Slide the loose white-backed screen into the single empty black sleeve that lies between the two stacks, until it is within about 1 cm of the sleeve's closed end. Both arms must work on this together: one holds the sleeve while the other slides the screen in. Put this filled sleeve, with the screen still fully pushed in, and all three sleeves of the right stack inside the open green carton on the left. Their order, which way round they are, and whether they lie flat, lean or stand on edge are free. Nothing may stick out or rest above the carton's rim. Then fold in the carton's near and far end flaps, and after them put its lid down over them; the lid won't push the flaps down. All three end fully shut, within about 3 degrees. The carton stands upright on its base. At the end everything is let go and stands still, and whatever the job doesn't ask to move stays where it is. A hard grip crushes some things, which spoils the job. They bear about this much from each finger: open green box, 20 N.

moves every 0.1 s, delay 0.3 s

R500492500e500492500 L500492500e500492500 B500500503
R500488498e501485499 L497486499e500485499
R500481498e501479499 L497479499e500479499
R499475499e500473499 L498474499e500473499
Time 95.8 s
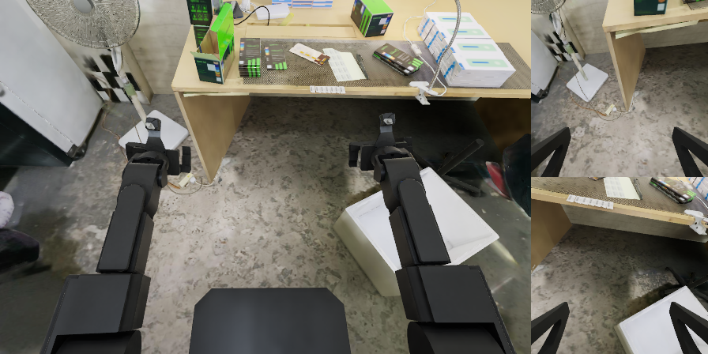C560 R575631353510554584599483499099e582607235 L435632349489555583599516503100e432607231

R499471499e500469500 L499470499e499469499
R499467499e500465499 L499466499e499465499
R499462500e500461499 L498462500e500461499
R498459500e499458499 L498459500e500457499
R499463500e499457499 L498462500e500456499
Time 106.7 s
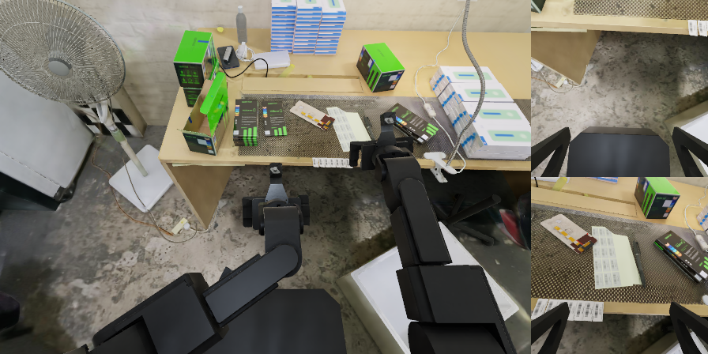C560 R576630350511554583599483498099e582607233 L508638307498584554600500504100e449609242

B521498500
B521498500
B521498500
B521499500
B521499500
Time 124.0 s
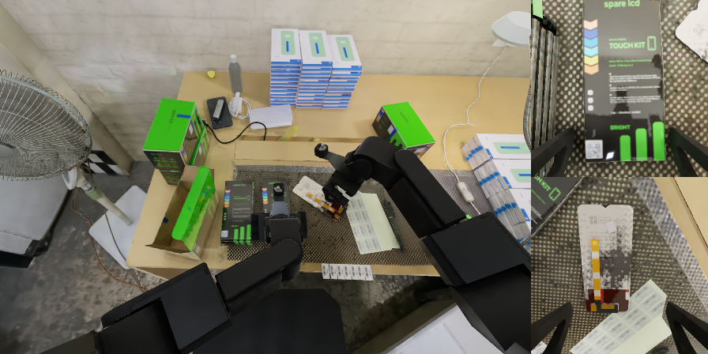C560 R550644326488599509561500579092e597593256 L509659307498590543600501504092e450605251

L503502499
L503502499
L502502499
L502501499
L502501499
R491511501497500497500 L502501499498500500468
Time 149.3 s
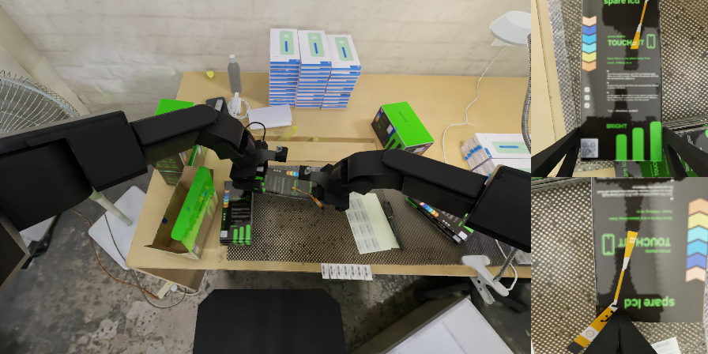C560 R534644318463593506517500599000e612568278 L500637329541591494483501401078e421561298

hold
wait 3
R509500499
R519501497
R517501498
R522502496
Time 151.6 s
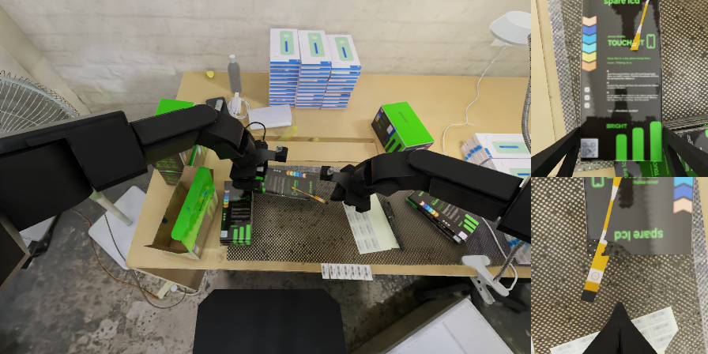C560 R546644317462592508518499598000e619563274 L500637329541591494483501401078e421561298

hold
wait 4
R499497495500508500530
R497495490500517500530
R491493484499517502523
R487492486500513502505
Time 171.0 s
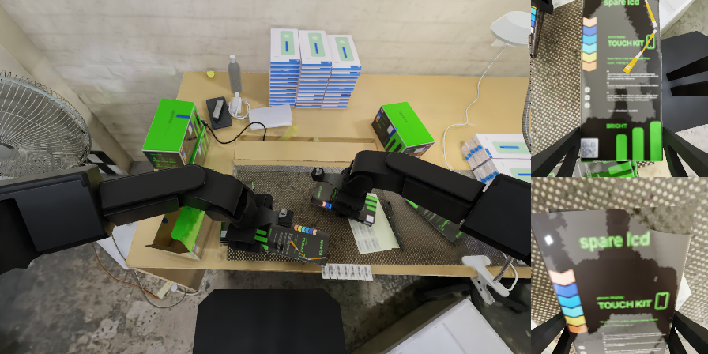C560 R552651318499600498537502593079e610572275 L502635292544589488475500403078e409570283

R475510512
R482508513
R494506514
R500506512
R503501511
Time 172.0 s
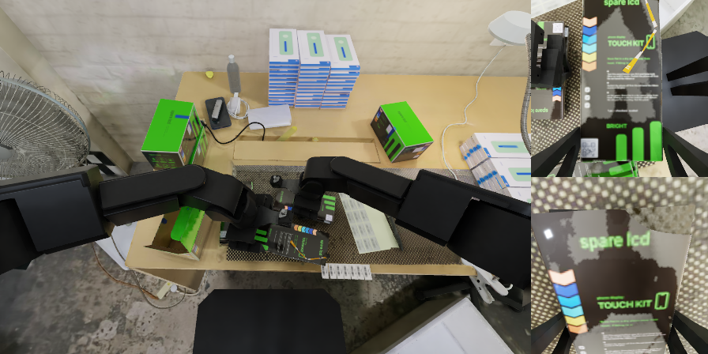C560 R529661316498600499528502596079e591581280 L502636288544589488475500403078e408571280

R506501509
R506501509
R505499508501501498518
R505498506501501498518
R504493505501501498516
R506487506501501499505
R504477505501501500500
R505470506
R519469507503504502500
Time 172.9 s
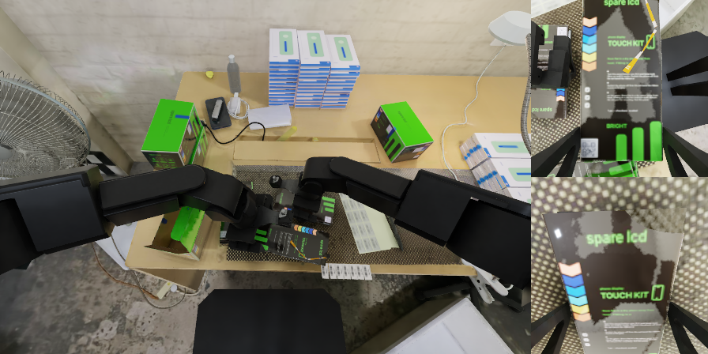C560 R529661316500600498528502596095e591581279 L502636288544589488475500403078e408571280

R533470508503507502500
R553475505502511501500
R562480502502512501500
R565487495501513501500
R565492491500514500500
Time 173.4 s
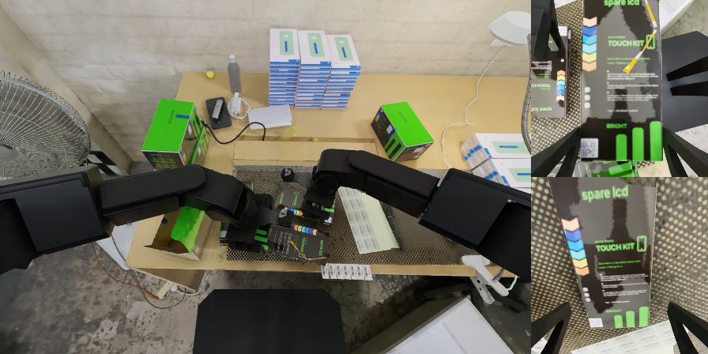C560 R539651319500600499534501594095e601575280 L502635292544589488475500403078e409570283

R564495492500514500500
R564495494501515501500
R567497493501516500500
R569498492500516499500
R570500492499516499500
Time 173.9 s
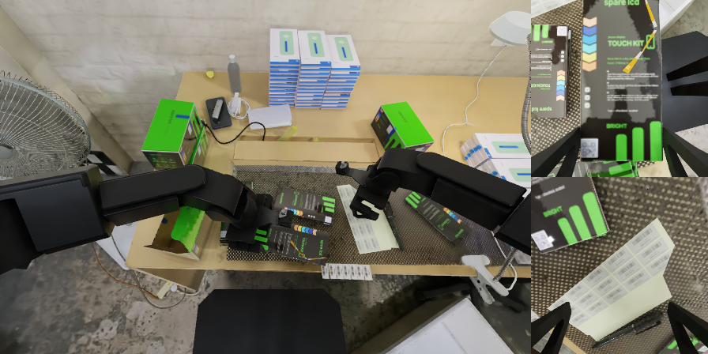C560 R571648317499600500555500584095e621566267 L502635292544589488475500403078e409570283

R572500494500517498500
R571500494500516498500
R567501493499514499500
R558503495499511498500
R550505496500508498500
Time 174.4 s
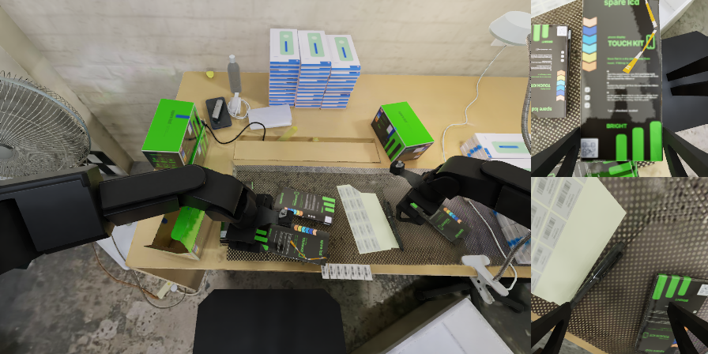C560 R601649313498600501574501567095e632557256 L502635292544589488475500403078e409570283

R541506496500504499500
R540507496500503499500
R530503499500503498500
R517497502500503497500
R504495504
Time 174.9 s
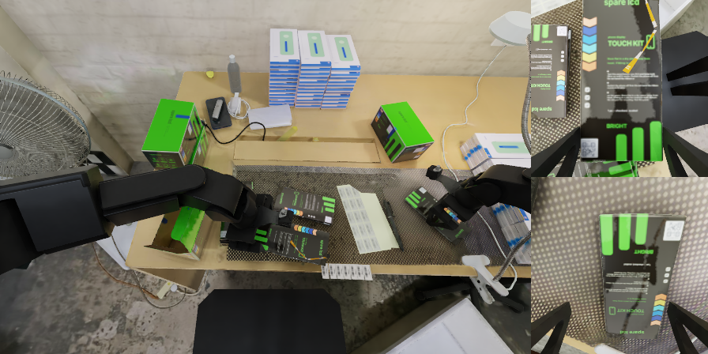C560 R622653310497600500580502559095e635553253 L502635292544589488475500403078e409570283

R500495505
R500494506
R500494506
R500495504
R500495504
R501496504
R502497504
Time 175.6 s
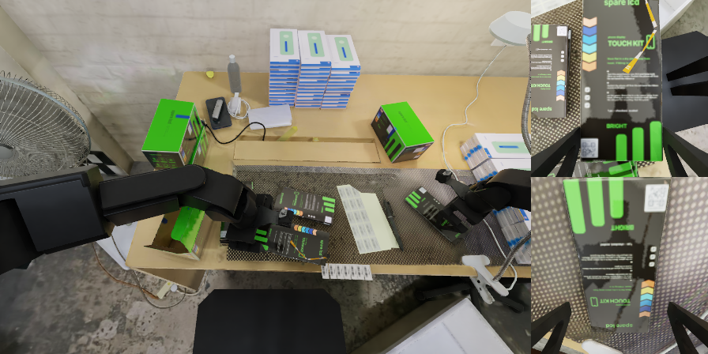C560 R628654309499600499582501557095e635553254 L502635292544589488475500403078e409570283

R501497503
R501498501
hold
hold
hold
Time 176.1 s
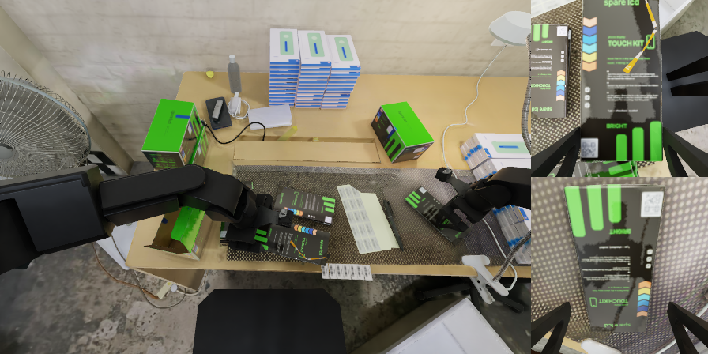C560 R628653310499600500582501557095e636553254 L502635292544589488475500403078e409570284

hold
R499504499 L505501514
R498508498 L511503527
R497509498 L514503534
R499512497 L515501539
R498516496 L513505538502499500490
R498516495 L511506535
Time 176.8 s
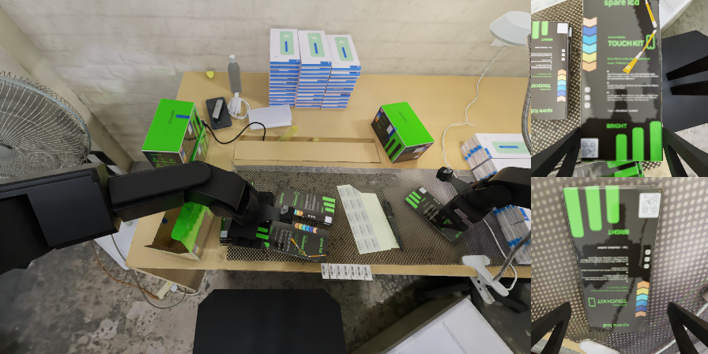C560 R628653310500600501582500557095e635553254 L504637295544589487474498403078e412570285

R500514495 L511510534
R501514495 L512514536
R500513495 L510513533
R499510496 L508513529502499501490
R499507497 L505513526
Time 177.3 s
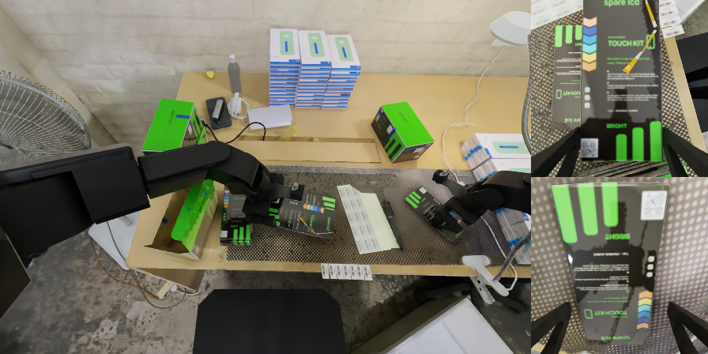C560 R628657310500600501582499557095e634555255 L510641309545588488474499403078e422569293

R500506497 L504513523
R499506497 L504506519
R499505498 L503506515
R498505498 L501507512
R499504498 L502506510
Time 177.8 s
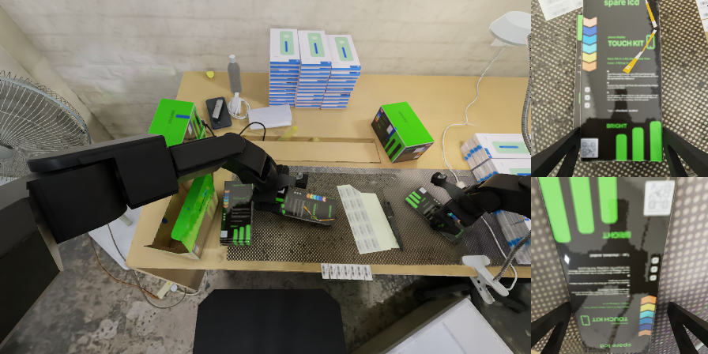C560 R629660310500600501582499557095e633556256 L514648319545588488475500403078e432569297

R499504498 L502503509
R499503499 L502503508
R498503498 L501503507
R498503498 L502504506
R498503498 L502503505
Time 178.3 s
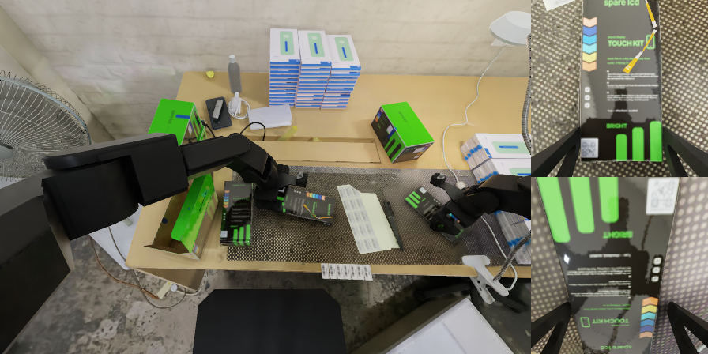C560 R629660310500600501582500557095e633557256 L515653321545588489476500403078e436569298

R498503498 L502501504
R498503498 L502499503
R498502498 L502498503
R498503498 L502498503
R498503498 L502498503
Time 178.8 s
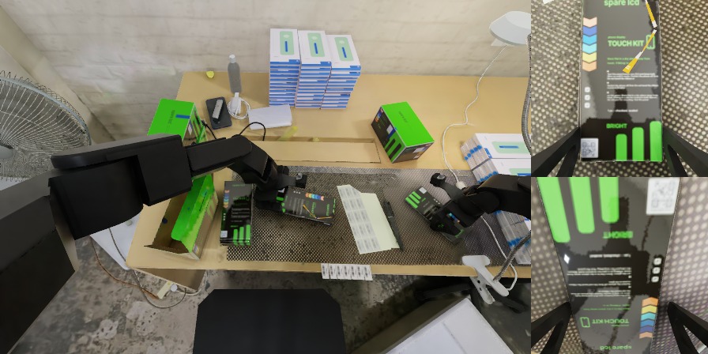C560 R629660310500600500582500557095e633557256 L514655322545589489476500403078e438570299

R498502498 L502498503
R498502498 L502498503
R498503498 L501498502
R498502498 L500498502
R498502498 L500498502
R498503498 L500498502
R498503498 L500498502
R498502498 L500499501
R498503498
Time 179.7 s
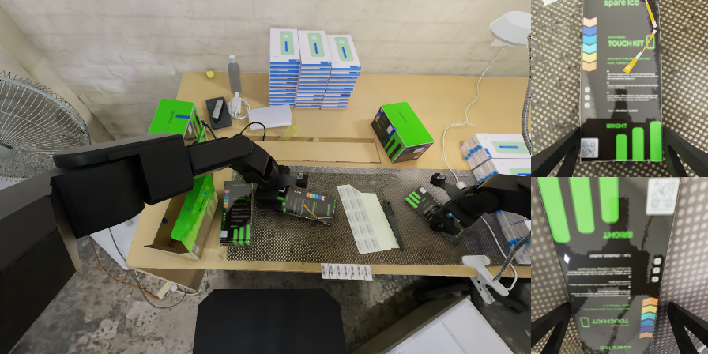C560 R629660310500600500582500557095e633557256 L515655323545589489475501403078e439569299

R498503498
R498502498
R498502498
R498503498
R498503498
R498502498
R498503498
R498503498500500500460 L500499500500500500518
R498503498500500500460 L500499500500500500518
R498503497499500500468 L500492500500500500515
R500500496499500500473 L500486500
R499496497499500500473 L501475497503499498500
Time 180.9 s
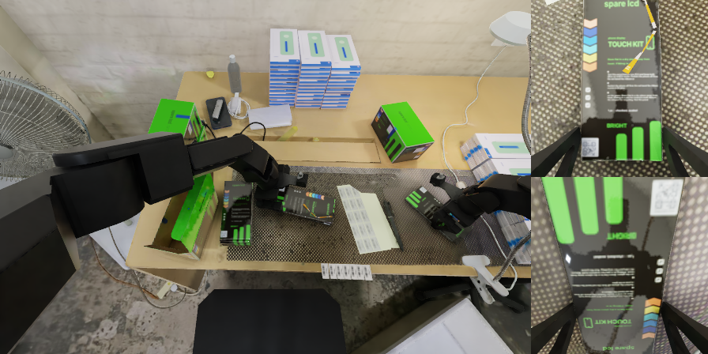C560 R628660310500600501582500557081e633557256 L515655323545589489475501403086e438569299

R498493497499500500473 L498469497506498498500
R494485498500499501490 L496463489512497497500
R488478500 L499461480518497497500
R476475502501494501490 L504462466522499496500
R461477503501491501490 L506468460523498495500
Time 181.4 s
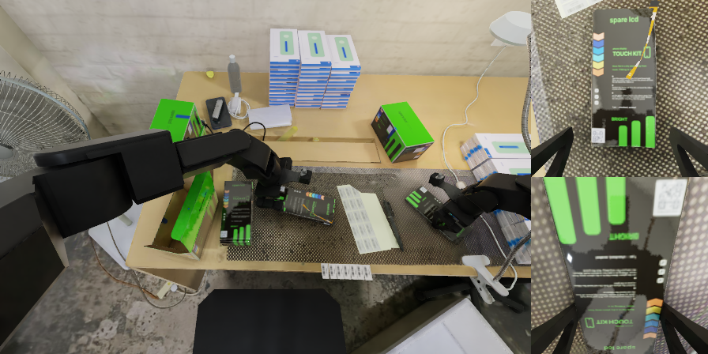C560 R627659310501600499582500557078e633557256 L515646324543590498478509403094e433569297

R440480505501487503490 L507476461522498495500
R431481505501485503490 L503486466522498496500
R427484507502484503490 L501496469522497497500
R423488507501482504490 L498504467521496498500
R425489509501482503490 L498507468520496499500
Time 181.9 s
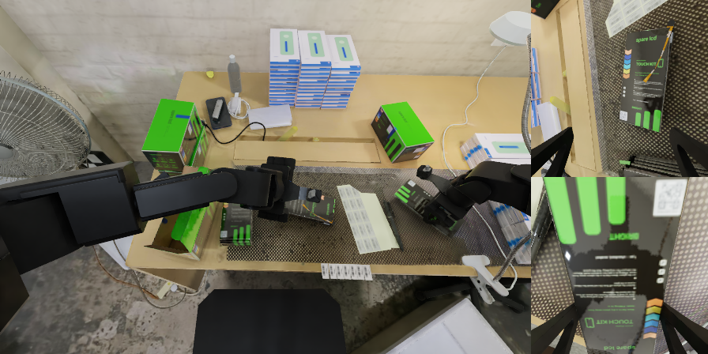C560 R614650311502600499575499566078e634554255 L516629318544578544487554417094e419575286

R428489512502483502490e478524518 L497507470520495499500
R427491510502483503490e474525519 L497507473521495499500
R426492509502484504490 L498511473521495500500
R431491510502483502490 L499513475521494501500
R433491510501484502490 L499514476520494501500
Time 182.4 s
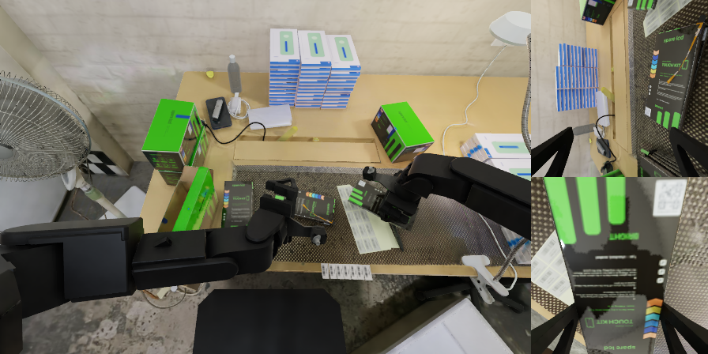C560 R581647313502600498554500584078e626563262 L516625310541545580497588452094e420586274

R438495508501487502490 L499515479518495501500
R445499508501490502490 L497515482516495502500
R459504506500494501490 L497513488509496502500
R468508507500497499490 L498513491502498502500
R479509505e481501515 L497507493
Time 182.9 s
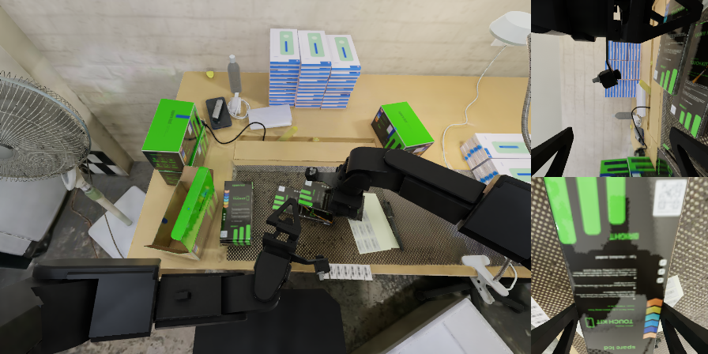C560 R547646316499600500531501595078e610573274 L516624302532504594502600495094e426595264

R486510504e487498513 L498506493
R497509504 L499505493e499504489
R503511503 L499506493e499504488
R502506501 L497506494
R502502500 L498502499
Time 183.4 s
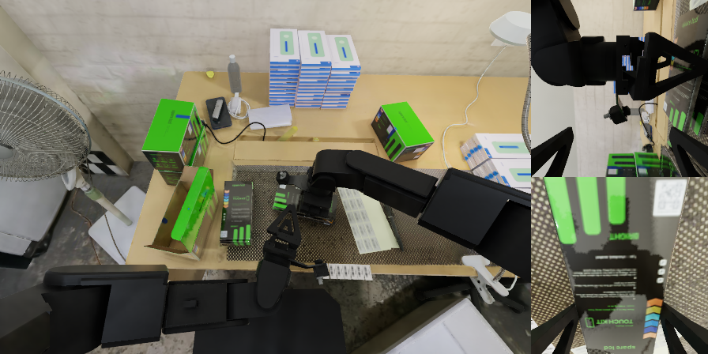C560 R534650318500600500525500597078e599576281 L516626301531498595500600502094e429597262

hold
hold
hold
hold
L499501498
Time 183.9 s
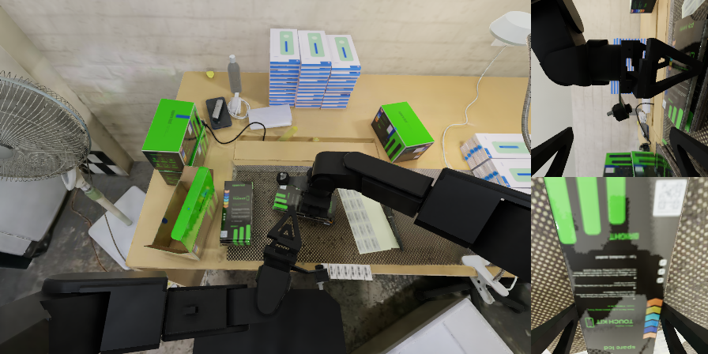C560 R534652318500600499526500597078e598577282 L515627299530500595500600500094e429598259

hold
hold
hold
hold
R500500500500500500523
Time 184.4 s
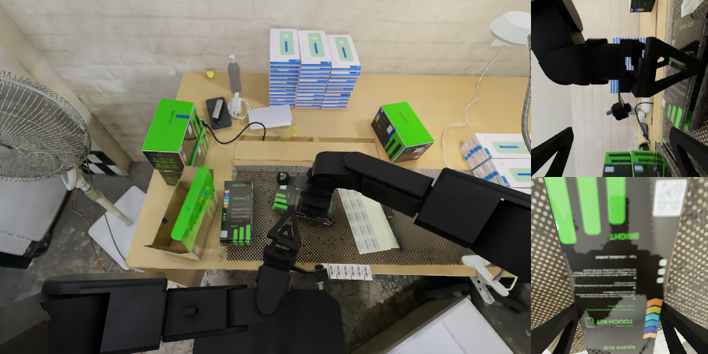C560 R534652318500600499526500597078e598577282 L515627299530500595500600500094e429598259

R500501500500499500523
R503506499500500500520
R506510499
R508512498
R507512496
R506512494
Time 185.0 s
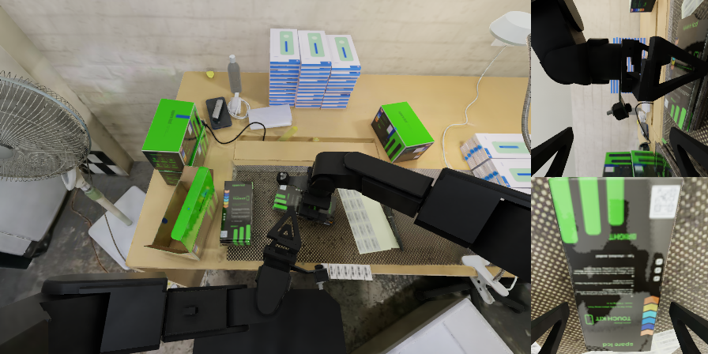C560 R534653319499600500526500597099e598577282 L515627299530500595500600500094e429598259

R505510494
R504511493
R502512493
R502513493
R500511492
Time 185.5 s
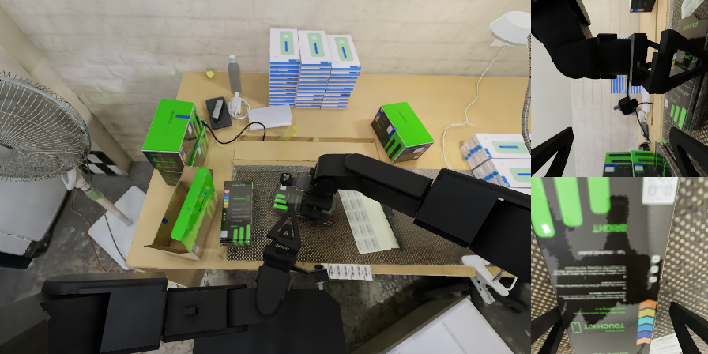C560 R536656320499600501526499596099e598577282 L515627299530500595500600500094e429598259

R499508493
R499508493
R499508493
R499508493
R499508493
